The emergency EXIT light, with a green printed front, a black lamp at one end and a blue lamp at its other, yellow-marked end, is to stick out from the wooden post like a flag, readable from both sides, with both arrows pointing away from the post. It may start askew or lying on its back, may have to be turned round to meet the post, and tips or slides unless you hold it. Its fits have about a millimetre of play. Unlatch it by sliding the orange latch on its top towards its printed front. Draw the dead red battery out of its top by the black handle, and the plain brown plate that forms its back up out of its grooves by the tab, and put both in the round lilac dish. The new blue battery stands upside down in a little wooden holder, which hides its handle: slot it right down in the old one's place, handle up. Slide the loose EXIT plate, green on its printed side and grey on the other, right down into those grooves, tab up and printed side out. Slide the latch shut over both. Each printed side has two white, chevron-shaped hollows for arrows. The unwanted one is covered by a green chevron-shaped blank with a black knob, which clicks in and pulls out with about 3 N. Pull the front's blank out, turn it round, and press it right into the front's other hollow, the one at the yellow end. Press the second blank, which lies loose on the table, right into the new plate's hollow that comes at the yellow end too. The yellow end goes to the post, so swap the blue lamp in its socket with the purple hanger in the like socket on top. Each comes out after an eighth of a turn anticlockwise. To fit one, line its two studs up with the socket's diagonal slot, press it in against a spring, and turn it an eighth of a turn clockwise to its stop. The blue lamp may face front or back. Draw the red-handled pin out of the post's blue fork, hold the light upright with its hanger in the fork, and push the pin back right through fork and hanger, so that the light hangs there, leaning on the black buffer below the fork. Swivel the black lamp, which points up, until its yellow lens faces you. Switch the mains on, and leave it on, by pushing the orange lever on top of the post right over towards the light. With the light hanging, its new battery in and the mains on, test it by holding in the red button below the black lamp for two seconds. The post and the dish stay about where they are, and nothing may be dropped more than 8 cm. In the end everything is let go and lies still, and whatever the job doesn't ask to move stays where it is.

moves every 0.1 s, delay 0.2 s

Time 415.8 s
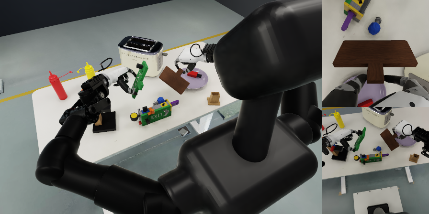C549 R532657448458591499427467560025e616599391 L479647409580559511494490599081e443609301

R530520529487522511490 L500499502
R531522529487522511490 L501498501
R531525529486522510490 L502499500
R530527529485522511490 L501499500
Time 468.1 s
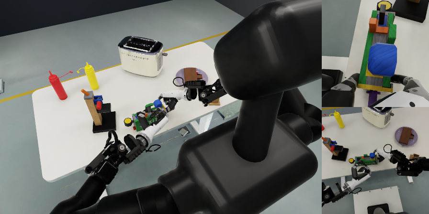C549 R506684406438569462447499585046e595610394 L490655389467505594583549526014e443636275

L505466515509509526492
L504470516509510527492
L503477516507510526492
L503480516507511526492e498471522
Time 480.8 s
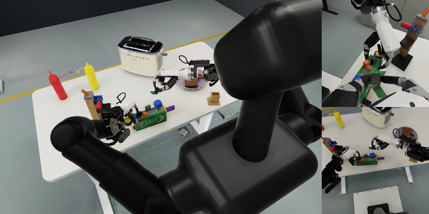C549 R501658412433541438427477564014e602609394 L478689396560580511485498599048e451599313

R505511466527490498492
R503515470527491496492
R502518473526491496492
R502519477526491495492e488494499
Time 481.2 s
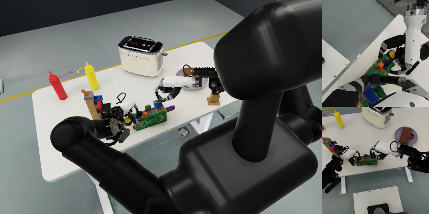C549 R504660399442564450419457540014e604601393 L478689396560580511485498599048e451599313

R502522481526491493492e488498500
R502522485525491493492
R503524487526491493492
R504524491526491492492
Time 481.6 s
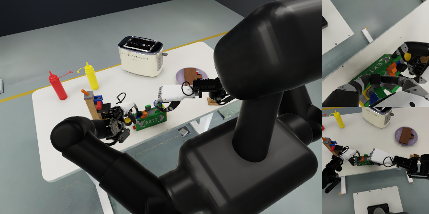C549 R505668391452584474412453510014e598598393 L478689396560580511485498599048e451599313

R504525493525491491492e485507500
R505525497526491491492e488511501
R505525498525492491492
R507526500524492490492
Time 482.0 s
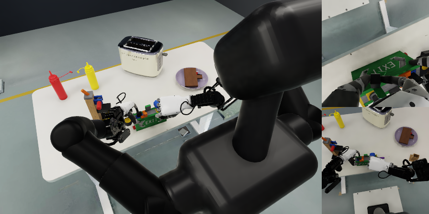C549 R506676388464593505408466481014e590598392 L478689396560580511485498599048e451599313

R507525502524491490492e483512499
R506521504521492491492e489514500
R505518505517495493492
R501512510511497496492
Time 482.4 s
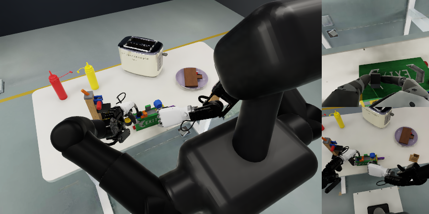C549 R508686389475590535408489461014e583601391 L478689396560580511485498599048e451599313

R497508512505497497492
R498503509503499498492
R500501503e504503502
Re505504502
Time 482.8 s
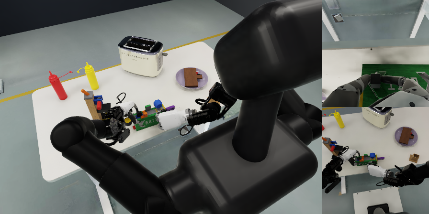C549 R508690392478586547410500456014e580604391 L478689396560580511485498599048e451599313

hold
hold
hold
R499500501499501500492
